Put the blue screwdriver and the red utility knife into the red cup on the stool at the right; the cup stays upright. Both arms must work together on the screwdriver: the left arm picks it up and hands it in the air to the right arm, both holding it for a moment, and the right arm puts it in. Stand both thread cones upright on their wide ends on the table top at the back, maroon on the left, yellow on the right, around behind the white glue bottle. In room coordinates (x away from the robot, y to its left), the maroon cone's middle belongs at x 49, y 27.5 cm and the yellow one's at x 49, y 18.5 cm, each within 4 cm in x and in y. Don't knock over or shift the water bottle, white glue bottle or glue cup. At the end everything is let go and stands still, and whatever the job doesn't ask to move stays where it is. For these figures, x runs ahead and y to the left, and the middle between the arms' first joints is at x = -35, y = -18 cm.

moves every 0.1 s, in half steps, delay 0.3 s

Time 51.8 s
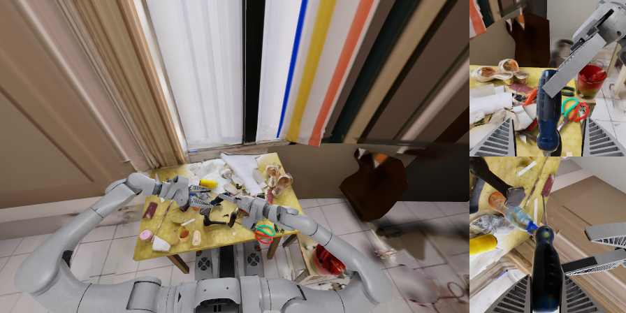C546 R481695370420533551445425463034e612696280 L467694365579560514517499402080e367633275

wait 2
R508502499e500504494
R526508498498502496490e501510484
R551516493497504490490e502516472
R577524489497506486490e503524460
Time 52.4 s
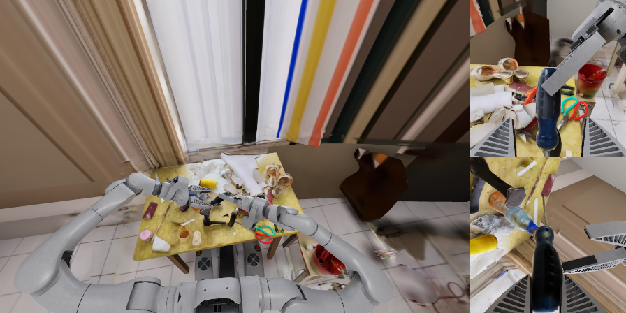C546 R481695370421533551445425463034e612696279 L467695365579560513517499402080e367633274

R603534485495508482490e502530444
R626542481495512480490e501532434
R644548472496514476490e497532426
R659554463496514472490e493530421
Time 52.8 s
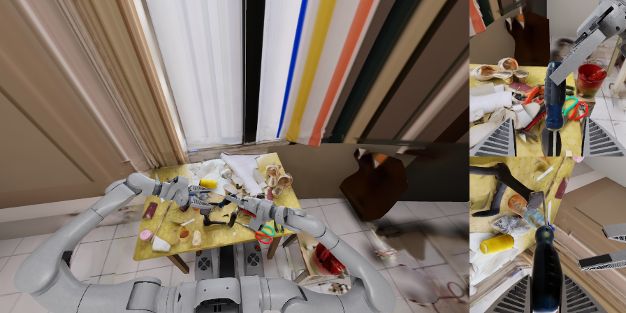C546 R493699368425540553438429467034e613700274 L467695365579560513517499402080e367633274

R665558457496516470490e489526421
R666558449494516470490e486522419
R660552443496516470490e483516423
R648546442496516472490e481514429
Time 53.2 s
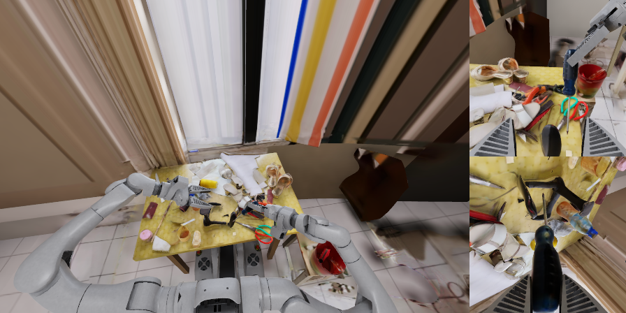C546 R523709362440554559423441475034e612705260 L467695365579560513517499402080e367633274

R624538444496514476490e482510439
R595528454497510482490e485506453
R558518470499506488490e490504471
R525508486498502494490e495500488
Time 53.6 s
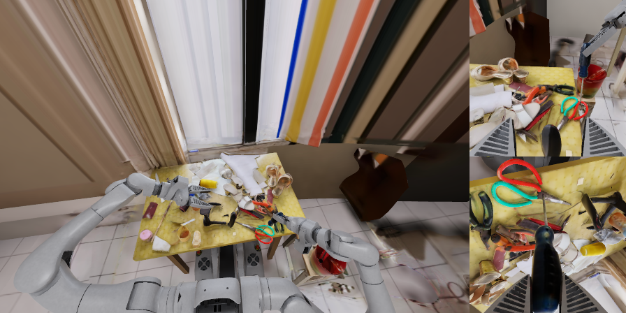C546 R553718352460566563410459486034e609709246 L467695365579560513517499402080e367633274

R508502495
R504500498
R504498498
R504498498
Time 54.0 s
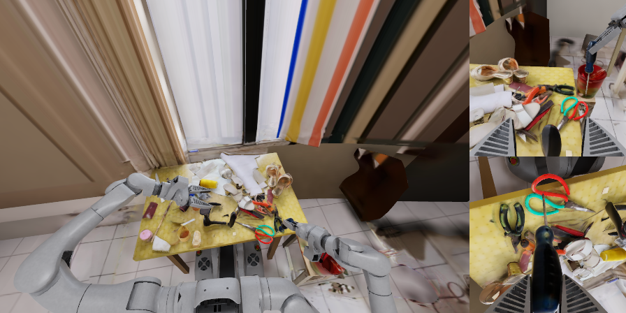C546 R563721347467570563407464490034e607709241 L467695365579560513517499402080e367633274

R504500498
hold
hold
R524506504498506500490e500498496
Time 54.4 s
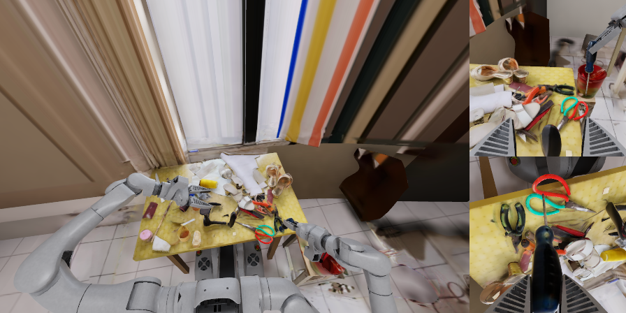C546 R563721347467570563407465490034e607709241 L467695365579560513517499402080e367633274

R581524512490520495490e503482490
R655552515479538491490e509460485
R710574500467552486490e513442485
R744586475461558481490e515432487
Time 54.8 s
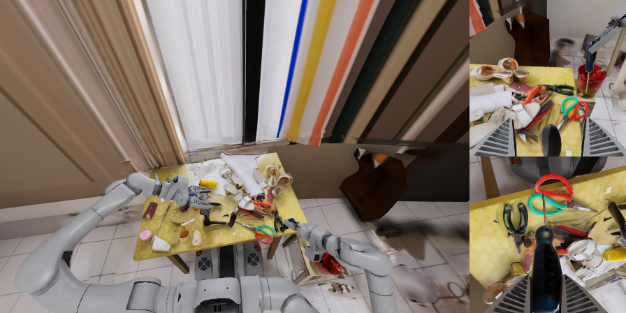C546 R568722347469571563406465494034e607707240 L467695365579560513517499402080e367633274

R750586445459558479490e513430493
R728574421459554479490e512438499
R680554420465542480490e510450503
R610532443479526487490e506468502
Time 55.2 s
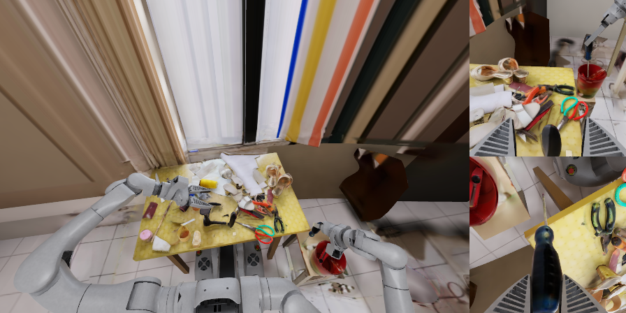C546 R612737345500586551408480534034e609697238 L467695365579560513517499402080e367633274

R544514475492510495490e502486500
R510502495
hold
hold
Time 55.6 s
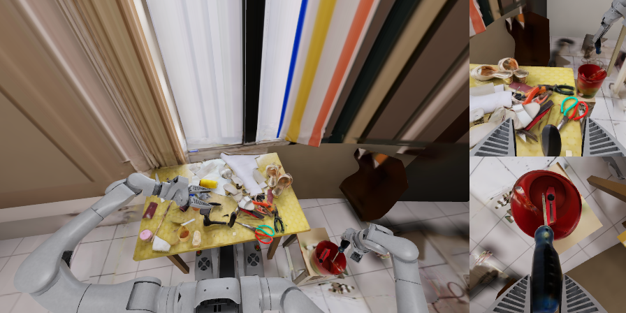C546 R642746332521593531418499558034e611689238 L467695365579560513517499402080e367633274

hold
R504510498500502500490e498504498
R515538493498504498490e494520494
R519576485498506500490e489544489
R517602487500506500490e483566487
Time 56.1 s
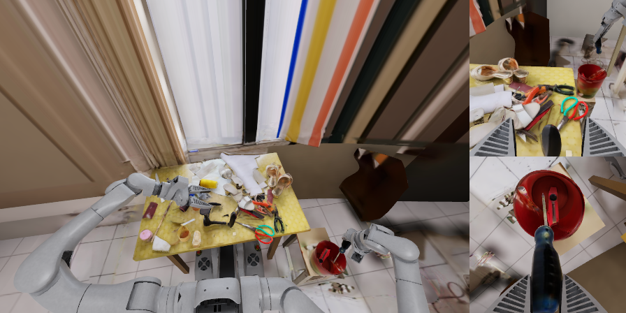C546 R644746331522593530419500558034e611689237 L467695365579560513517499402080e367633274

R510618495e477578488
R497624508e474584494
R483620519e472584500
R472604530506498502490e472576506
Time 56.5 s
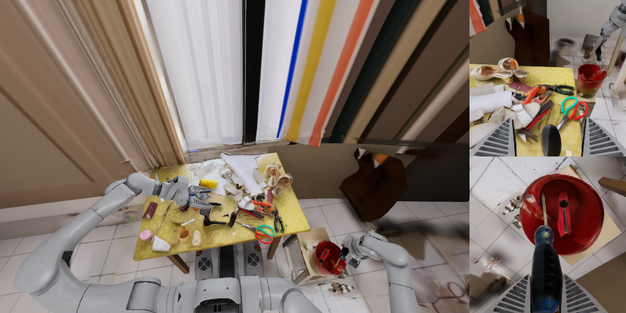C546 R648764328524593527421503561034e608698236 L467695365579560513517499402080e367633274

R472578534508494503490e477560508
R478544527506496502490e485536507
R487516515e494516506
R495504508
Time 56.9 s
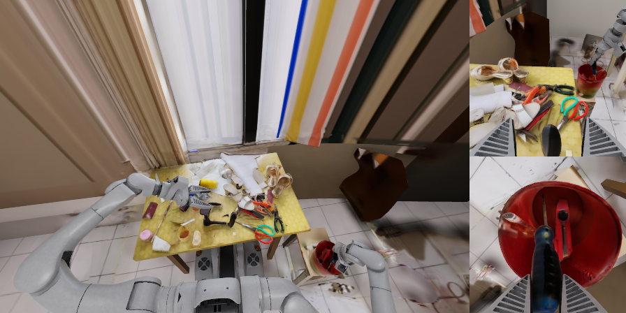C546 R645788330523593528420502560034e603712235 L467695365579560513517499402080e367633274

R500504502
R500504502
R498504502
R496504502
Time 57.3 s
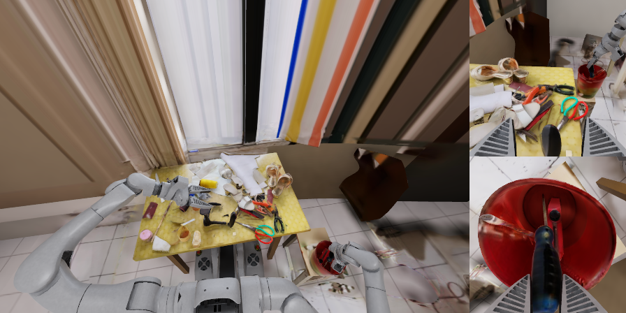C546 R643792332522593530419500559034e602716236 L467695365579560513517499402080e367633274

hold
hold
R500512500
R500524500
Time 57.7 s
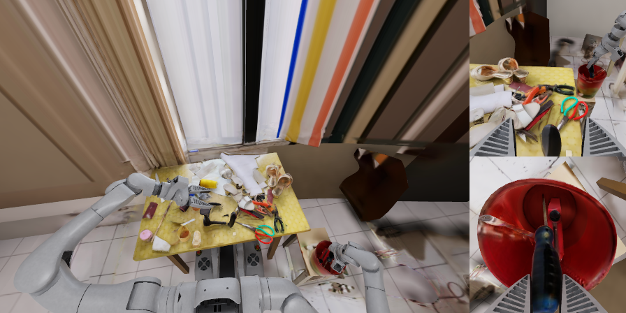C546 R643792332522593530419500559034e602717236 L467695365579560513517499402080e367633274

R500528500
R500528502e503486490
R500524502e507480488
R502522494
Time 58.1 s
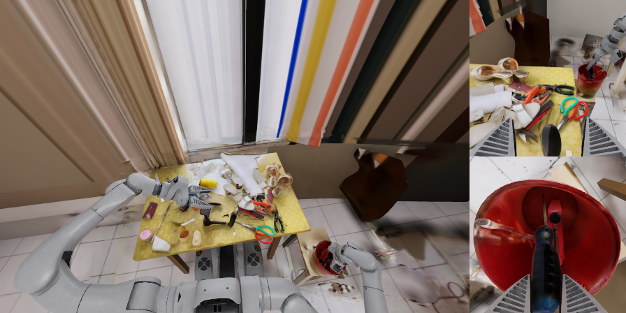C546 R643795332522593530419500558034e601717236 L467695365579560513517499402080e367633274

R502520494
R502512498500500500514
R500504500500500500512
R500500498500500500510
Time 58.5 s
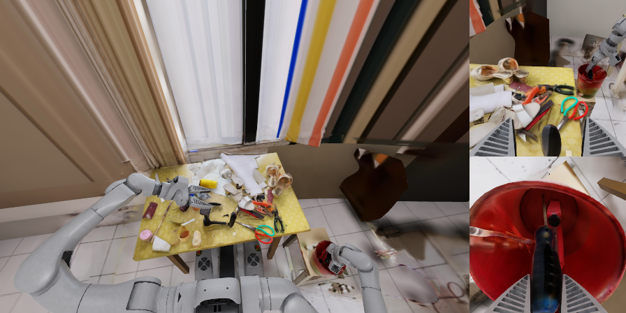C546 R642800332522593530419500559034e601716235 L467695365579560513517499402080e367633274

hold
hold
hold
R500488500
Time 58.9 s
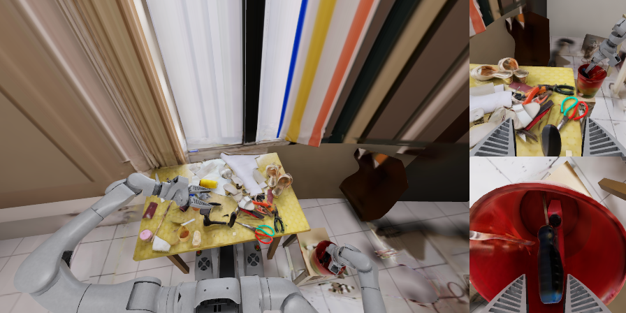C546 R643801332522593530419500558045e601716235 L467695365579560513517499402080e367633274

R500476500
R500470498e512472495
R498472496e512470495
R500470498
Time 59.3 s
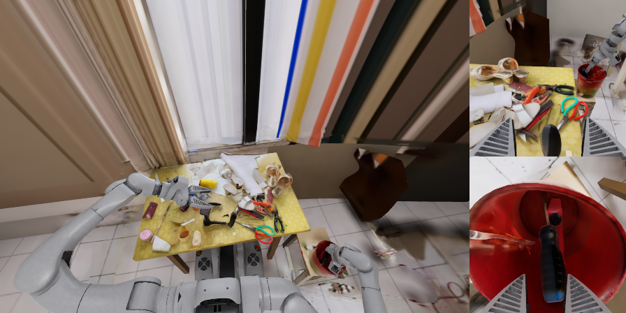C546 R643799332522593531419500559045e601716234 L467695365579560513517499402080e367633274

R502468500
R500470500
R498482498
R498482498
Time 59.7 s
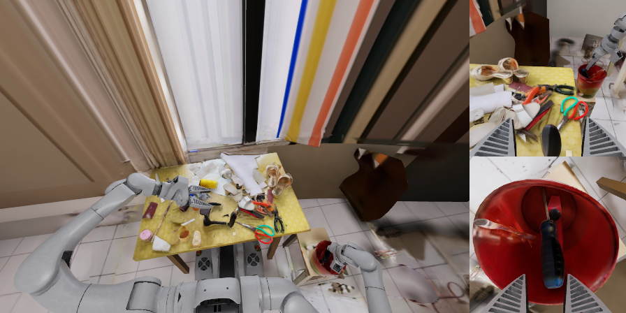C546 R643793332522593531419500559045e603712234 L467695365579560513517499402080e367633274

R498474498
R498470498
R498470498
R498470498
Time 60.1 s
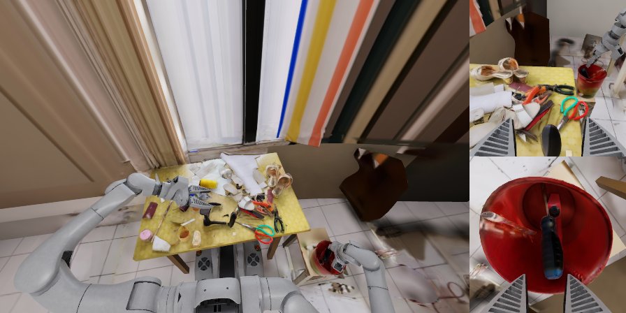C546 R643790332522593531419500559045e604710234 L467695365579560513517499402080e367633274

R498470498
R498470498
R498482498
R498494498
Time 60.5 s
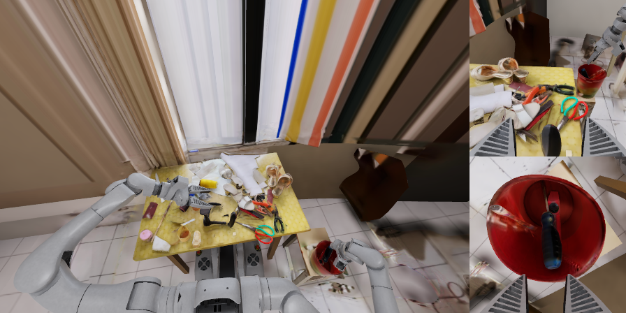C546 R643783333522593531419499559045e605707234 L467695365579560513517499402080e367633274

hold
hold
hold
hold
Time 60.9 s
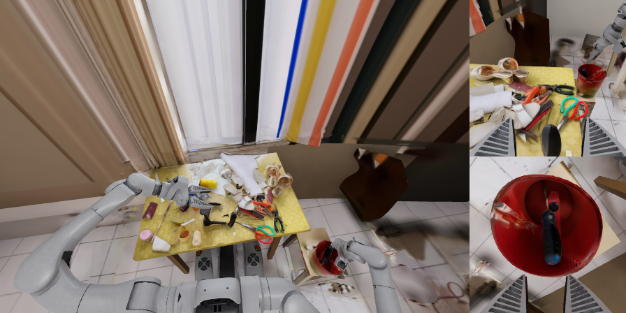C546 R643780332522593530419500559045e606705234 L467695365579560513517499402080e367633274

L493504510502500502500e502500502
L472520534505498512500e507490515
L441538566508498525500e520478533
L419554593509498537500e530470556
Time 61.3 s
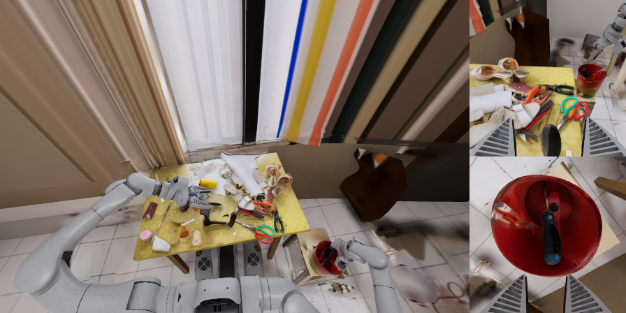C546 R643780332522593530419500559045e606705234 L467695365579560514517499402080e367632275

L410564612513500545500e541470575
L409572622511504549500e550476594
L419572627511510551500e561488610
L441574624509514549500e566504619
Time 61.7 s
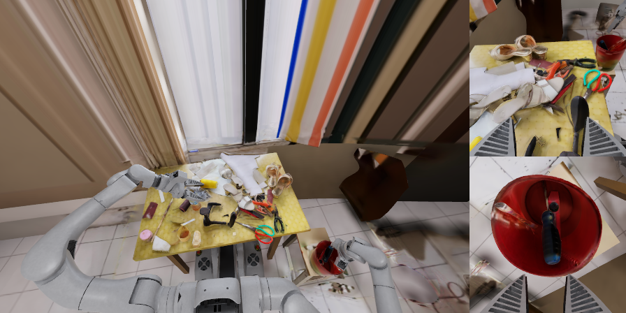C546 R643780332522593530419500559045e606705234 L456700378567571519518509402080e370629280

L468576618507516545500e570520621
L492580610505518540500e570538619
L514584593502518532500e569550611
L529586572498516524500e562558594
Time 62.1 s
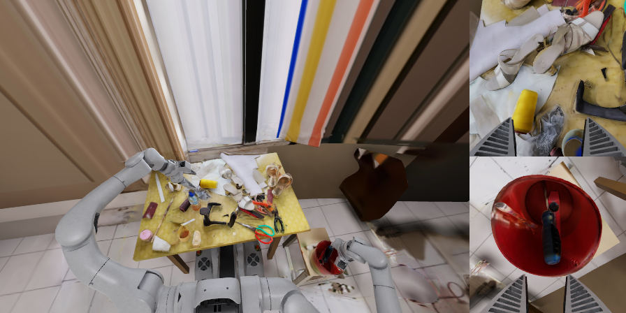C546 R643780332522593530419500559045e606705234 L437712408535590527505526404080e383626303

L534578554499514518500e553556576
L532568534497510512500e540548555
L523546516496506506500e526532534
L514526503e511514515
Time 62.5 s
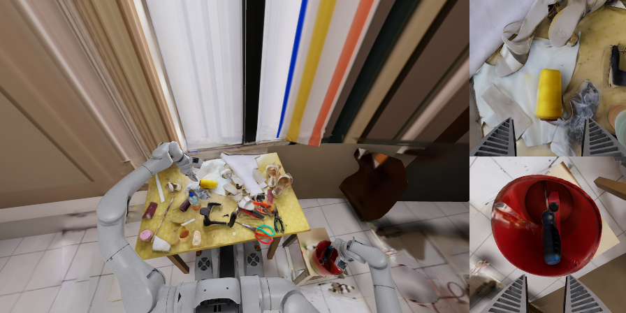C546 R643780332522593530419500559045e606705234 L438725428517595528489530405080e395634322

L506510498
L504504498
L504502498
L504502498
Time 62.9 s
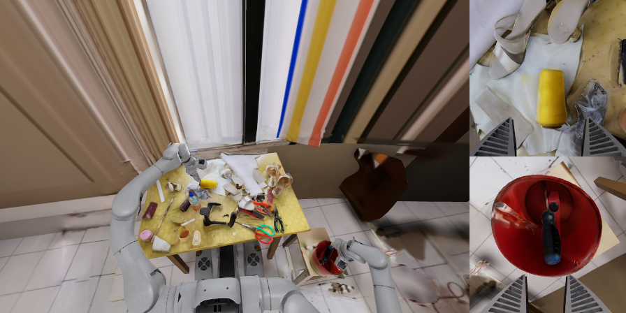C546 R643780332522593530419500559045e606705234 L441732432513596526486528405080e400640328

L504504498
L502504498
hold
hold
hold
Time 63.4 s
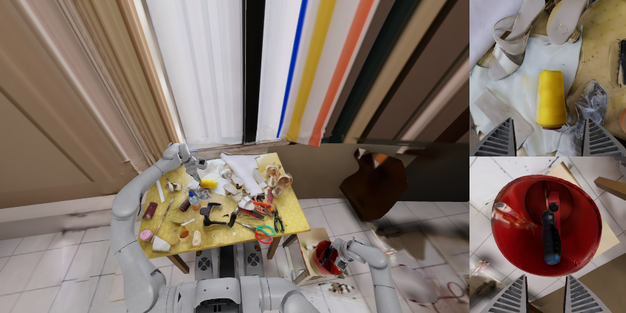C546 R643780332522593530419500559045e606705234 L441732431514596526485528405080e400640328

L504512500
L508522501
L508524503
L506524504502498500500
L506526504e514496503
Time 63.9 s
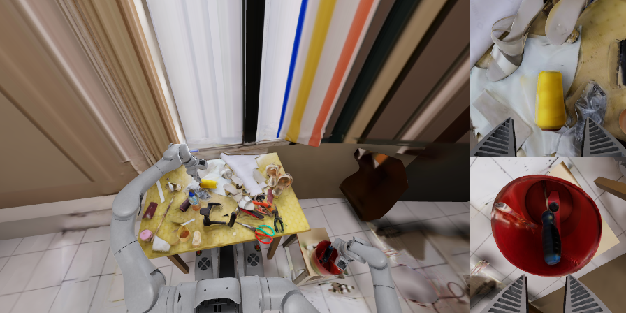C546 R643780332522593530419500559045e606705234 L442734431514596526484528405080e401641329

L502524504e518494503
L509510511502498500500
L509516511
L506518504
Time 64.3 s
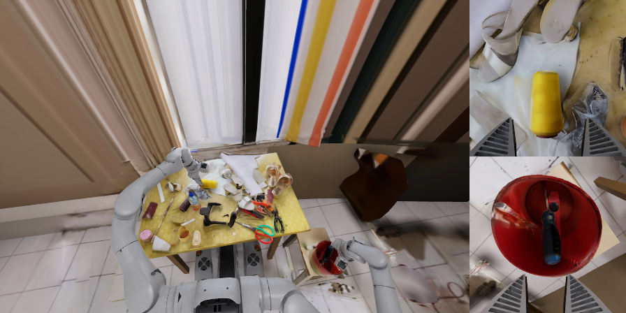C546 R643780332522593530419500559045e606705234 L442740431513596525485527405080e401642330

L504520504
L505524508
L506520506
L506520506
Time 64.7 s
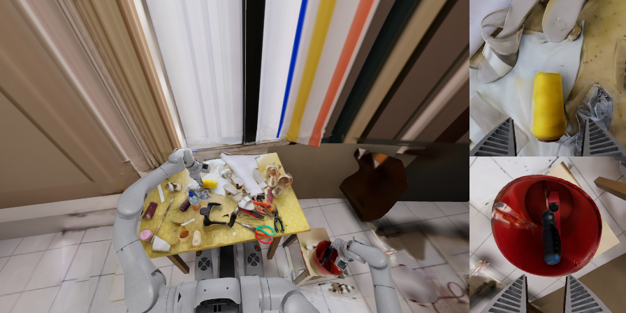C546 R643780332522593530419500559045e606705234 L443743433513596526485528405080e403642331

L505524508
L504520506e516502507
L503520508e516502507
L509512515
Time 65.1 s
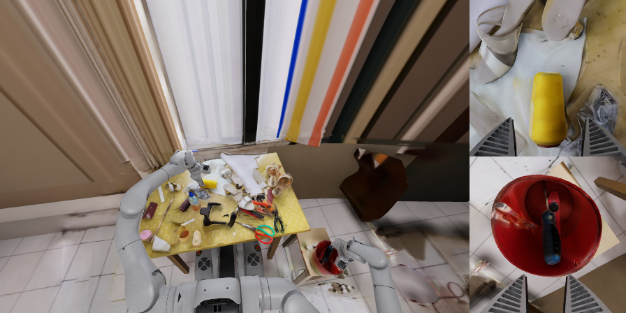C546 R643780332522593530419500559045e606705234 L444748434513596526485528405080e404645333

L507512509
L508518507
L507522511
L505518508
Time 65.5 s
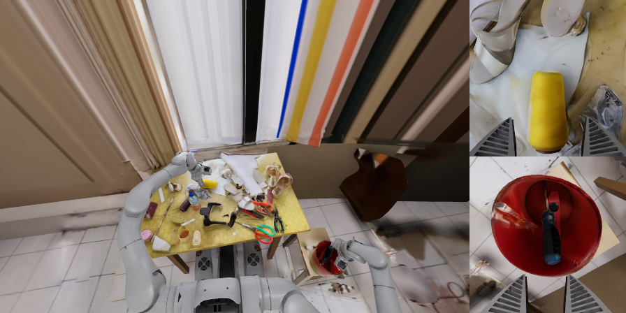C546 R643780332522593530419500559045e606705234 L444752435513596526485528405080e407646334

L505518508
L505522510
L503518508
L503520508
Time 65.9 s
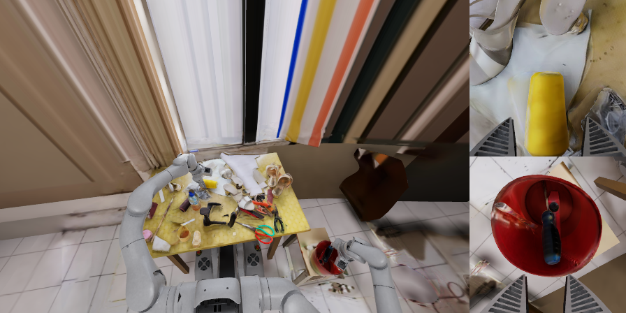C546 R643780332522593530419500559045e606705234 L445756436513596526485528405080e408649335

L505522510
L505518508
L505518508
L505522512
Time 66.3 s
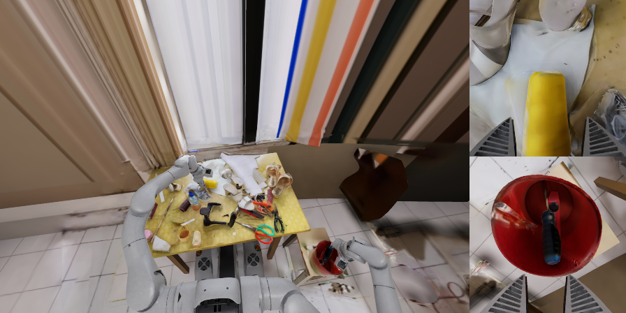C546 R643780332522593530419500559045e606705234 L445761437513596526486528405080e409651337

L503518508
L505518508
L505522510
L505518508
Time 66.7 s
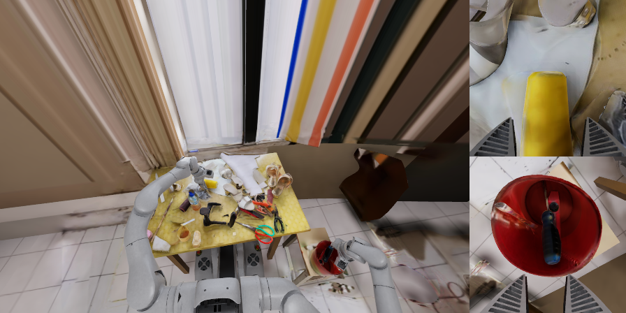C546 R643780332522593530419500559045e606705234 L446765439513596526486528405081e411654338

L503514508
L503514510
L503516508
L504516506
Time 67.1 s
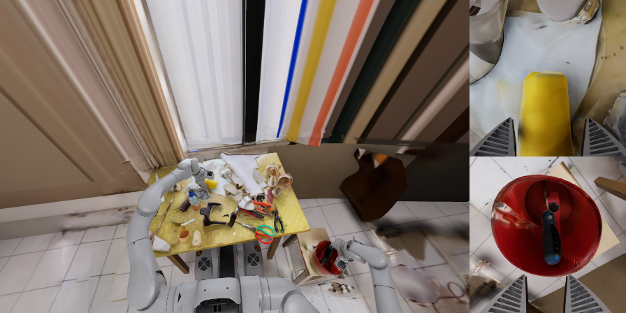C546 R643780332522593530419500559045e606705234 L446769440513596526485528405081e413657340

L504510502500500500462
L502502502500500500462
L502498502500500500478
L502498502500500500478
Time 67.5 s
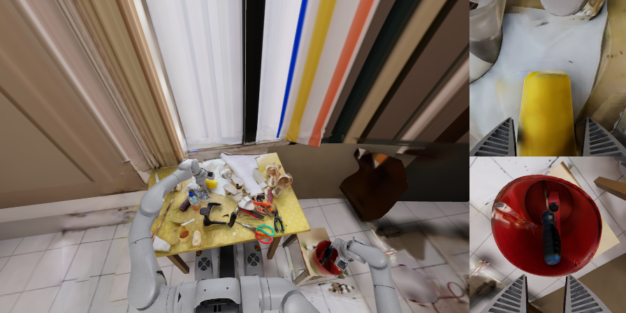C546 R643780332522593530419500559045e606705234 L447772441513596526486528405073e414659340

L502498500500500500478
L502490500504508498490
L500480500506514498490
L498480502508522497490
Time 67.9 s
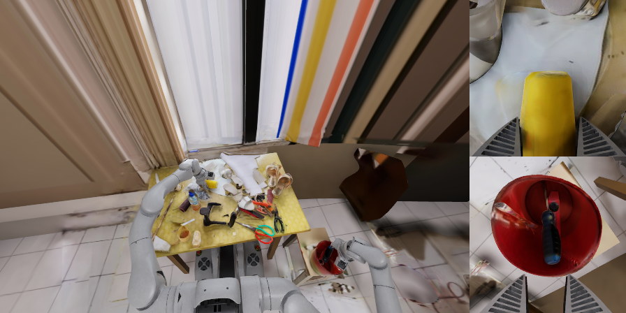C546 R643780332522593530419500559045e606705234 L447772441513596526486528405065e414660341

L498484504512530497490
L498490502512532497490
L500490500510530495490
L498498500510528495490
